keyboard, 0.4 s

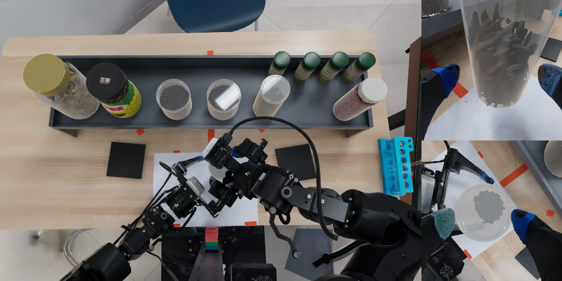R 20 644 76, -41 86 30, 58 0 81, 61. L 14 750 79, 75 15 65, 66 0 -76, 85. Camera 848, -1 98 20, 100 1 0

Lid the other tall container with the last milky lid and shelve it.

R> r2 w1 j1 x15 L> a6 r1 s2
